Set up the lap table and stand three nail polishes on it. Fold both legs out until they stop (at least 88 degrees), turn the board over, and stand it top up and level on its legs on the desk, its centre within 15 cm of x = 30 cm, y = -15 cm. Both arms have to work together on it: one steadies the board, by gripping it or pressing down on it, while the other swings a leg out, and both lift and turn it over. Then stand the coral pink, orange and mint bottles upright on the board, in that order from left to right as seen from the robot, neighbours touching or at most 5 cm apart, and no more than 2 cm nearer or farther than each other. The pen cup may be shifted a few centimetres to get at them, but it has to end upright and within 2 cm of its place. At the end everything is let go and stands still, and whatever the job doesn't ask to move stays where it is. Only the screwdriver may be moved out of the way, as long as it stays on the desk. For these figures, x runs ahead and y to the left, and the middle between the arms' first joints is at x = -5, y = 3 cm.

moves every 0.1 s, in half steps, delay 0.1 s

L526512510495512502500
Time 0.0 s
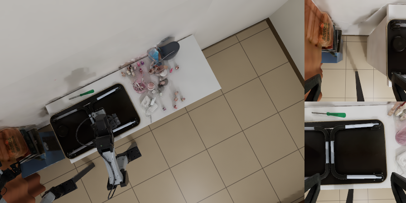C585 R435792253478587543589501545098 L302793187483590539589498545098

L552522520488524504500
L554524520488526504500
L558522517486526508500
L560524516485528512500
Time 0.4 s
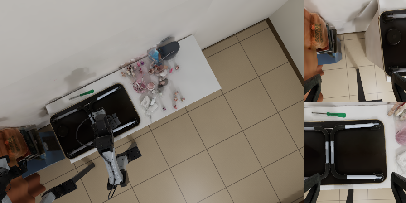C585 R435792253478587543589501545098 L310797191488592536595500532098

L549520512488522510500
R497530503493500495500 L546518513489520511500
R493560508486500493500 L542518513493518512500
R492578510481502489500 L547522517491520514500
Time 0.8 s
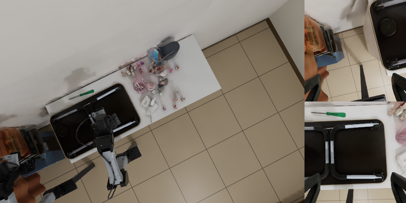C585 R435795254479589541589501545098 L320800195488594532598507516098

R490582520481502487495 L556528521491524512500
R491578531488504487495 L558530522491524512500
R492568533492506488500 L556534521490522509500
R493572531492506488460 L558538522490524509487
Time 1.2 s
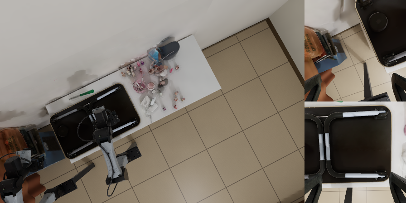C585 R433808256485594531589499545094 L332805199490595529599511498098

R491574531492506488460 L559542524490526509487
R492576527492506488465 L560542522489526511492
R492582521488504487460 L561544520489526511484
R494584517485504488460 L559546520489526511484
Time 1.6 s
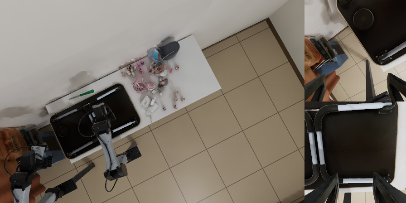C585 R431820260490596525589497545030 L343812202491596526597515481078

R494586511483502487470 L558546517489526511491
R495590502481502489488 L558548515489528511484
R498592495479502488500 L559548513489530511485
R499588491479502488500 L557548513489530511492
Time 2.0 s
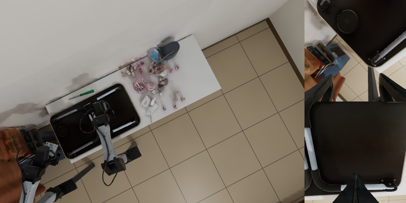C585 R430834261495599515589497546000 L354819205491597522592517465056

R500590487479502488500 L557550513489532513484
R502590484479500488500 L559554513487534512484
R504582482481500489500 L554552509487532512491
R506574485486502491500 L555554508487534512500
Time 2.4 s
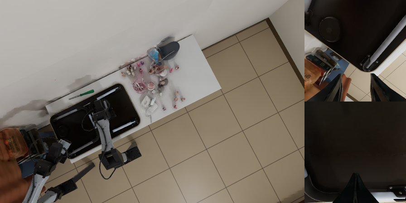C585 R430849260500600505588497547000 L365827207490598518584517449040

R503568491492502493500 L557554508487536512500
R503556493495502496500 L549550505487532512500
R502544494 L551552506487534512500
R502534494 L553550507487534512500
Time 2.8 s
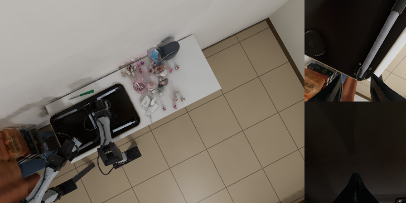C585 R430857259502600503588497547000 L374836208489599512573517434040

R502524494 L548540507489530511500
R503526491495502496500 L553538513490530509500
R505526487495502496500 L549532516491528507500
R507526486493502495500 L548530516491526507500
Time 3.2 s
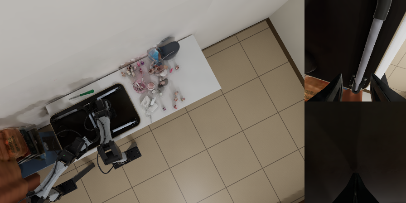C585 R430860260501600505588497546000 L383844210487599509562515423040

R506520485493502495500 L533520510493518506500
R506518485493502495500 L526516505493518506500
R508518484493502495500 L522514504494516504500
R509520482493502495500 L524514505494516504500
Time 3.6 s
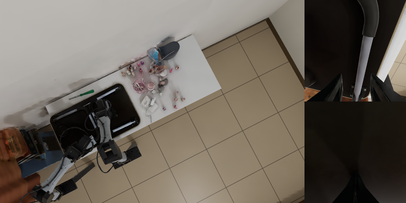C585 R429861260501600505589497546000 L389847212486599508554514417040

R510520480493502495500 L521516501492516505500
R510522478491502495500 L519514501492514505500
R511524476491502495500 L515512499492512504500
R511526476489502494500 L514512497492512504500
